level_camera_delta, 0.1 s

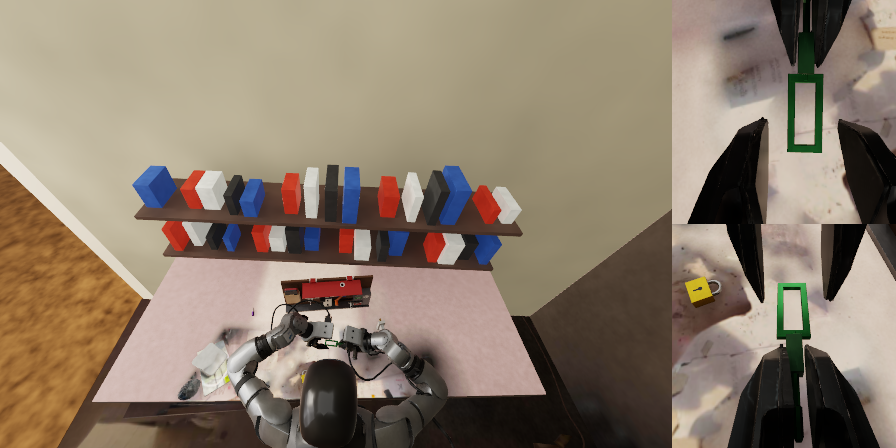R 48 919 313, -76 63 15, 16 -4 99, 8. L -2 920 323, 64 77 -4, -14 7 -99, 38. Camera 1021, 2 72 70, 100 -3 0

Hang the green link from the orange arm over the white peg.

R500500500500500500492 L501502499500500501499
